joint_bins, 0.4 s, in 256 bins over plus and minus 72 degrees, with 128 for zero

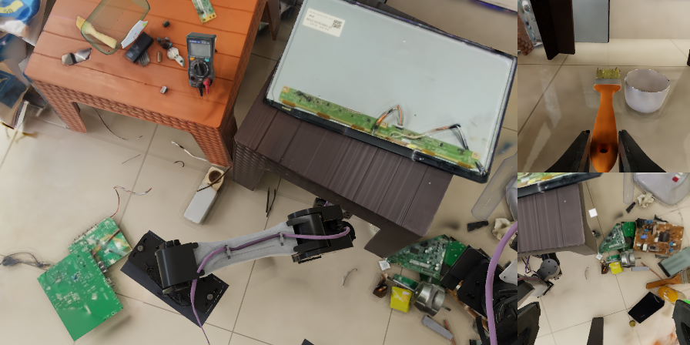R joints -13 74 90 -80 -6 -11, 271 -244 276, 45 0 -89, -1 -100 -1, 90. L joints -41 191 88 85 -60 -14, 423 21 -233, 93 33 -15, 33 -94 -2, 18. Camera 53 29 1021, 21 14 -97, 56 -83 0

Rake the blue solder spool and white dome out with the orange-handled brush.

128 128 128 128 128 128 255 132 130 133 129 132 131 14
